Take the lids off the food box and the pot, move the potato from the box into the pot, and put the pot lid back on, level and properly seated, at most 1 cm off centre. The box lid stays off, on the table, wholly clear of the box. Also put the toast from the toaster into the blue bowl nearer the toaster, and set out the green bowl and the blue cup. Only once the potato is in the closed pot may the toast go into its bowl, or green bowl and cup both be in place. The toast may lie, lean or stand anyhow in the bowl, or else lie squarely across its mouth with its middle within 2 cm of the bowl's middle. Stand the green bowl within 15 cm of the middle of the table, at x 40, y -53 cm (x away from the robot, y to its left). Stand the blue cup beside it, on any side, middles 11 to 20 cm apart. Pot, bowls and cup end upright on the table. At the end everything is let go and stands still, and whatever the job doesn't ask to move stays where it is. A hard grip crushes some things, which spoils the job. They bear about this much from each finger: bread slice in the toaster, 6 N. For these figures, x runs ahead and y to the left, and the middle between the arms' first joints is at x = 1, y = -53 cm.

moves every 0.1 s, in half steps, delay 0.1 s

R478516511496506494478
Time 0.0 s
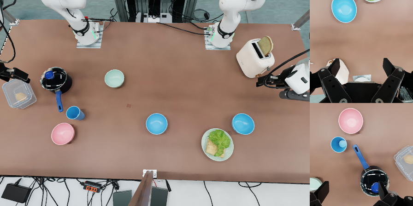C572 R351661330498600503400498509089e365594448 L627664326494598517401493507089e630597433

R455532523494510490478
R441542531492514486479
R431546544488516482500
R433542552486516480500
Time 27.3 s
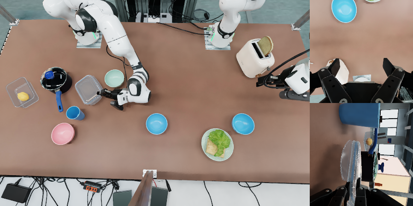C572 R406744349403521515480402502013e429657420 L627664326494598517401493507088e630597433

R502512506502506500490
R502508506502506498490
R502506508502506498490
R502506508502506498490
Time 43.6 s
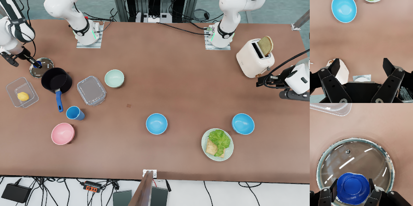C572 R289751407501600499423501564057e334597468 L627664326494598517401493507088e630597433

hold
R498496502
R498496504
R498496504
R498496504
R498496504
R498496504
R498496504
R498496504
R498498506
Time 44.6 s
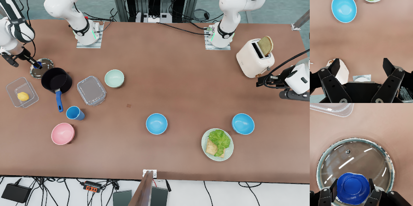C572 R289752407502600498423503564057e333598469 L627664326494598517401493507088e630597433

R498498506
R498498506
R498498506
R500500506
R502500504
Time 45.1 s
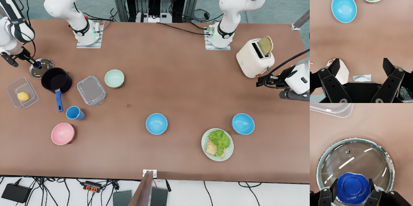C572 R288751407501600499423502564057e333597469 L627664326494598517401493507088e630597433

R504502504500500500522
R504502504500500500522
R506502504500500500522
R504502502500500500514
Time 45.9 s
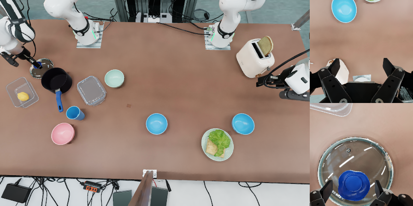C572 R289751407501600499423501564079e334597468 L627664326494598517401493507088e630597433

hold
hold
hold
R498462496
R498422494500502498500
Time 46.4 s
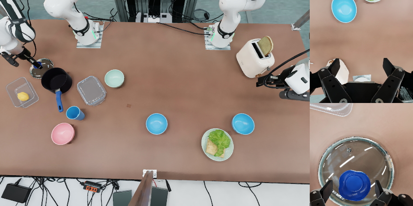C572 R289751407501600499423501564079e335597468 L627664326494598517401493507088e630597433

R491414470502512500492e591468478
R483420458506522500492e593474446
R485442458508522500492e572482434
R481460446508522500500
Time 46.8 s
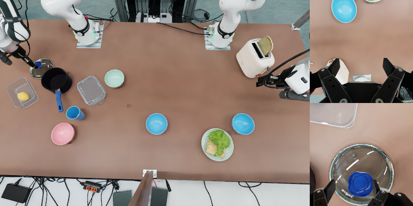C572 R288742402501600496429503570070e342594468 L627664326494598517401493507088e630597433

R481476448508518500500
R480484430504526498500e446516499
R486488430502524494500
R486494414498530492500
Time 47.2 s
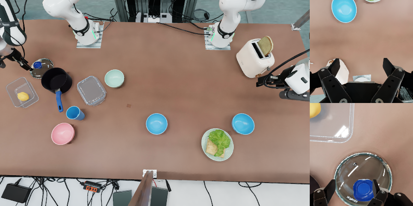C572 R284738396496600501437496578070e346594461 L627664326494598517401493507088e630597433

R488500404496532488500
R490504410494530486500
R488508404496532484500
R484510400498534486500
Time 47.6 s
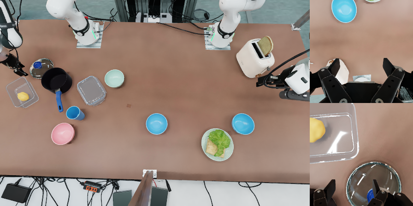C572 R282736385494600501451496587070e339596460 L627664326494598517401493507088e630597433

R484510412498530488500
R482510406498530488500
R480510402500532488500
R480510414502530490500
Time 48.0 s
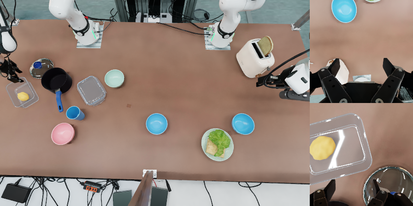C572 R279735374496600500466499594070e331600458 L627664326494598517401493507088e630597433

R478512409502530490500
R478514411502530490500
R478516417502528492500
R482516436502520492500
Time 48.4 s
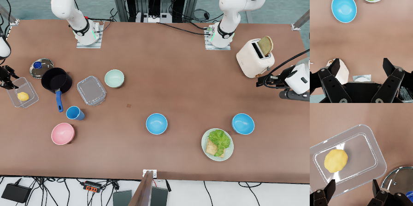C572 R277734362497600500482500598070e325604453 L627664326494598517401493507088e630597433

R485518446502518492500e445550475
R485516454504516492500e449546477
R485514456504514494500
R489514456504512494500
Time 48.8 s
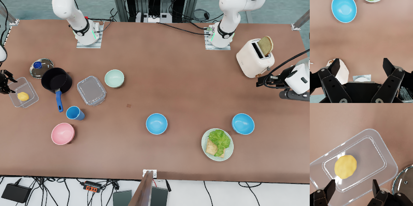C572 R275734356498600500492500600070e321608450 L627664326494598517401493507088e630597433

R491514460502510494500
R493516464504508494500
R491516468504508494500
R491516470504508494500
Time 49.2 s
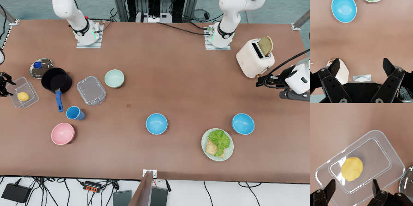C572 R274734351498600500498500600070e319610448 L627664326494598517401493507088e630597433

R491516470504508494500
R493516476504504494500
R496516480504502494500
R496516486
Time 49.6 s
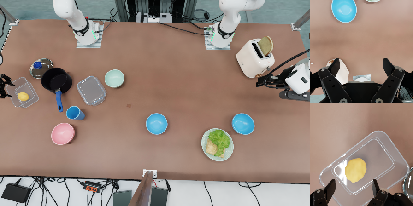C572 R273734349498600500502500600070e318612447 L627664326494598517401493507088e630597433

R496516488
R498516490
R498514490
R498514488
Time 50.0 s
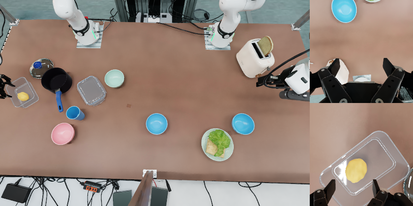C572 R273734349499600501502499600070e317613446 L627664326494598517401493507088e630597433

R498510490
R498506494
hold
R500496502
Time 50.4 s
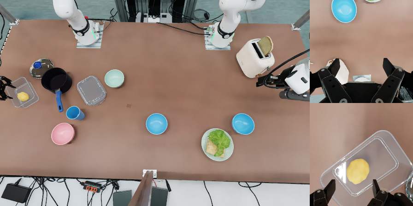C572 R272736347501600501502499600070e314616445 L627664326494598517401493507088e630597433

R502494504
R502494504
R502494504
R502494504
R502494504
R502494504
R502494504
R502518510500488502506
R502542514500474502506
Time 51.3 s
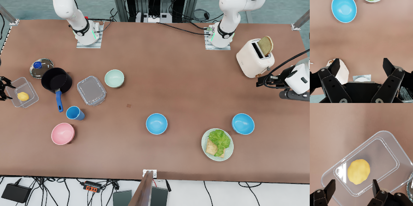C572 R272736347501600501502499600071e314616445 L627664326494598517401493507088e630597433

R504564514500474500505
R504578510498478498500
R504568500496486496500
R504568494494490496500
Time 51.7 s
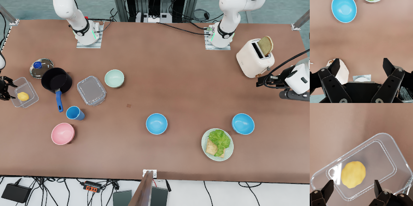C572 R272742350499600504492496600076e313617444 L627664326494598517401493507088e630597433

R502560490494492496500
R502556488494494496500
R502544490496496496500
R502540488496496496500
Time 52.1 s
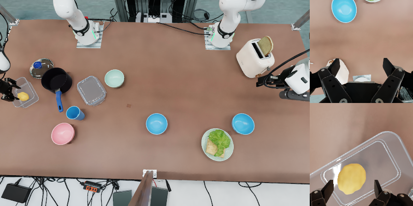C572 R272748350499600503490496599076e311620443 L627664326494598517401493507088e630597433

R500538488496498496500
R498538486494498498500
R498540486494498498500
R498540486494498498500
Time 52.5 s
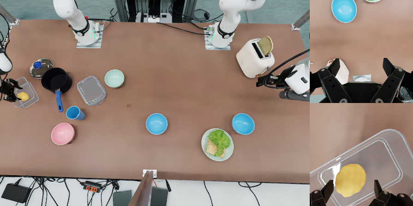C572 R273751350499600504489496599076e310621443 L627664326494598517401493507088e630597433

R500540488496500496500
R500534486496500496500
R500528486
R498522484494500498500
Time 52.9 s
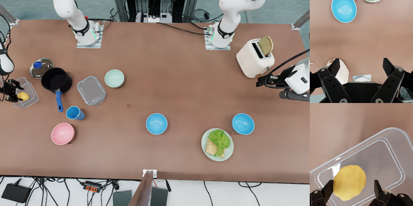C572 R273753351499600504488496599076e309622442 L627664326494598517401493507088e630597433

R496520484494500498500
R496520484
R496520486
R498518488
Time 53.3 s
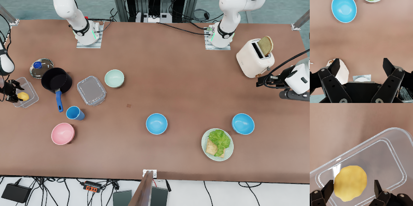C572 R273754350499600503488497599076e309623442 L627664326494598517401493507088e630597433

R498514490
R498508492
R498502496
hold
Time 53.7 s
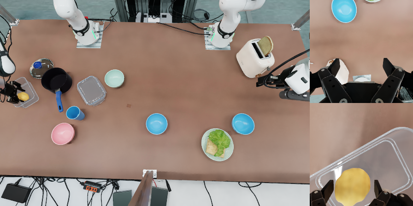C572 R273757349501600501489499599076e308625442 L627664326494598517401493507088e630597433

R500494502
R500494502
R502496504
R500496504
R500496504
R500496504
R500496504
R500496504
R500496504502500500460
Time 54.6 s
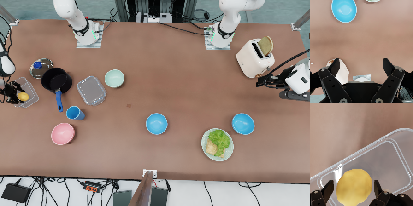C572 R272757348501600501489499599076e307625441 L627664326494598517401493507088e630597433

R500496504502500500460
R500496504502500500460
R500496504502500500460
R502498506502500500460
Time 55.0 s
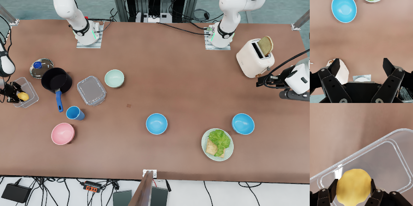C572 R272756348500600501489499599060e308625441 L627664326494598517401493507088e630597433

R502498504500500500460
R502498504
hold
R502500502
R504500504
R504458504
R504414504
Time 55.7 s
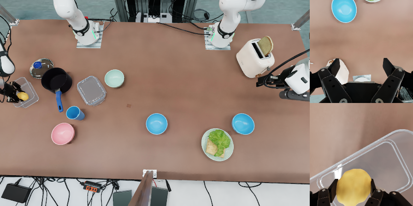C572 R272756348500600501488499599060e308624442 L627664326494598517401493507088e630597433

R504372504
R508348506
R532370519
R559404533
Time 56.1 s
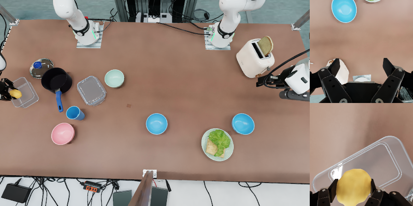C572 R271740347499600501488499599060e313617445 L627664326494598517401493507088e630597433

R571444538
R585476546e549448539
R589492548e549454537
R591498544498504496490
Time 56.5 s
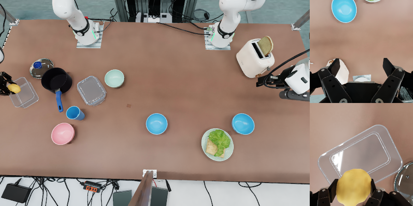C572 R281730352499600503487497599060e321608449 L627664326494598517401493507088e630597433

R591498544496506496490
R591496542496506498490
R587492542496506500490
R585490542496506502490
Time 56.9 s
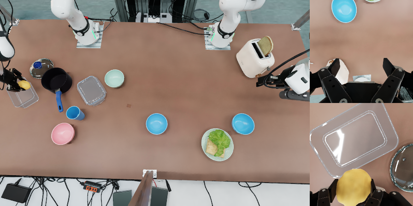C572 R295730358501600503486497599060e329602453 L627664326494598517401493507088e630597433

R585490544496506504490
R581490544496504504490
R571488540496504506490e682458478
R545494535498502508490e667472470
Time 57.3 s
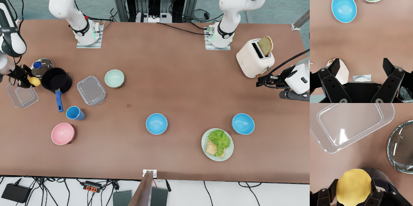C572 R310730364504600502487499599060e343596454 L627664326494598517401493507088e630597433

R539492533498502512490
R541490529498502512490
R529492523498502512490
R525490521498502512490e634512489
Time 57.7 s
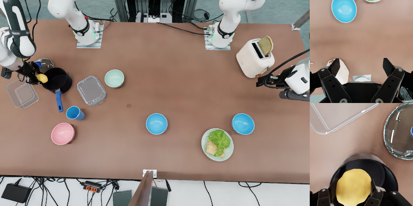C572 R319730370505600502488499599060e366593451 L627664326494598517401493507088e630597433

R528488513498502508490
R530488507
R528488505
R526488501
